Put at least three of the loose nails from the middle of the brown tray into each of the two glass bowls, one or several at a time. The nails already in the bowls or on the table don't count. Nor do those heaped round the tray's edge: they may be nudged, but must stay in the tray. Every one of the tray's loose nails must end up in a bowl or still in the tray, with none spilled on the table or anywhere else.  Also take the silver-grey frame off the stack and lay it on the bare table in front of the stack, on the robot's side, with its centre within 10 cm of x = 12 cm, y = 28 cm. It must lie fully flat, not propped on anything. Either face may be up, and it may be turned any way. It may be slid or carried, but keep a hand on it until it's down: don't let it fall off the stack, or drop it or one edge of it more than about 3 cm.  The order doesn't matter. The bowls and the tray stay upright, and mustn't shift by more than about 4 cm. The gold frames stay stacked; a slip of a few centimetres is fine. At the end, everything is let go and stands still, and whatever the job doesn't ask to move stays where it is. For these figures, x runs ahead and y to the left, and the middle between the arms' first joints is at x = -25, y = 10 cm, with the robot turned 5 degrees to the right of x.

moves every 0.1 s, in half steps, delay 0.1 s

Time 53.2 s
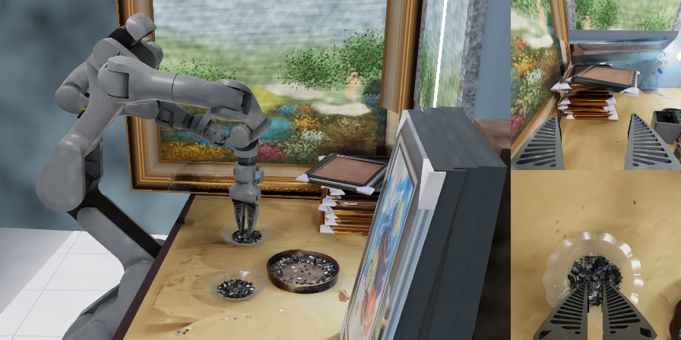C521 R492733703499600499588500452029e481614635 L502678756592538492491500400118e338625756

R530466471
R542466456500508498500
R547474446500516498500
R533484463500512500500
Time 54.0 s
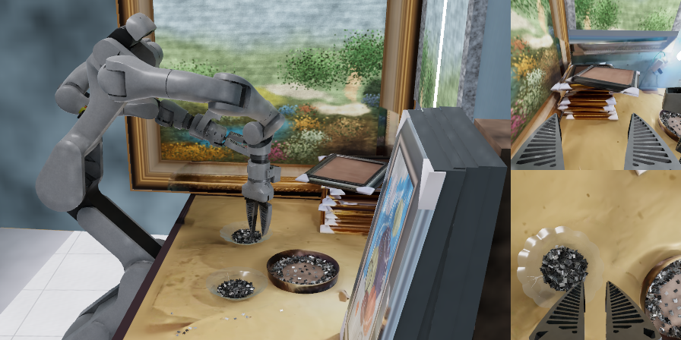C521 R504727689499600499578500437037e480608624 L502678756592538492491500400118e338625756

R545498446500530500500
R544500450498528498500
R544500450498528498500
R547498446500532500500
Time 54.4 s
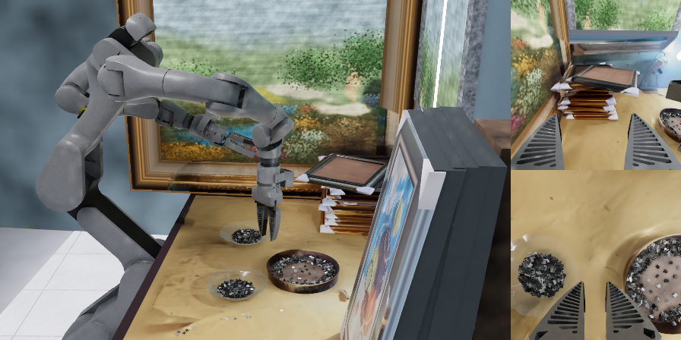C521 R511727681499600499566500425037e479607620 L502678756592538492491500400118e338625756

R544498448500528500500
R544498448500528498500
R545500444500530498500
R542500448498526498500
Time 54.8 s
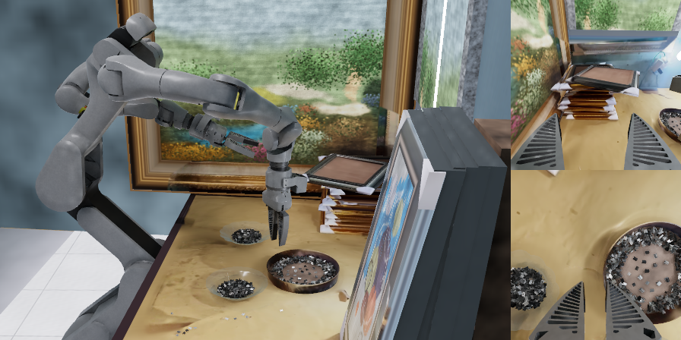C521 R519726671499600500549501413037e477607615 L502678756592538492491500400118e338625756

R540502448498528500500e491516489
R543504444500532500500e491520491
R530506453500526502500
R525516462500520502500
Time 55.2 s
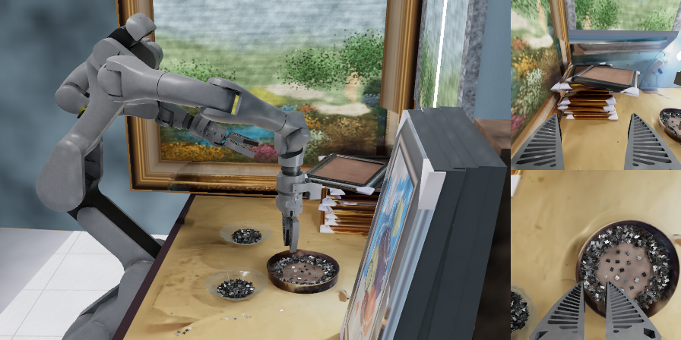C521 R528726660500600500530500405037e476609613 L502678756592538492491500400118e338625756

R523522468500516500500
R518524474500512502500
R516520480500510500500
R505512490
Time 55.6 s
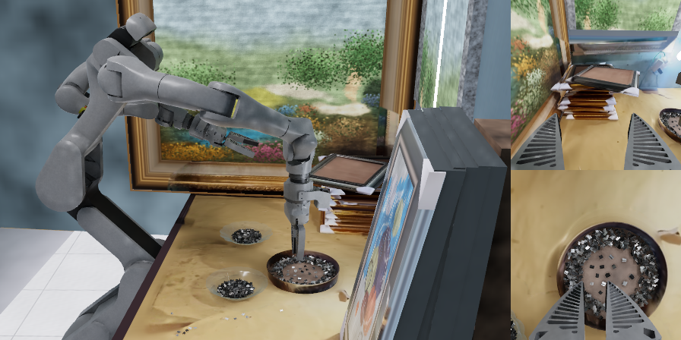C521 R533730654500600500520500402037e476612614 L502678756592538492491500400118e338625756

R503514494
R505518491
R501518494
R498516496
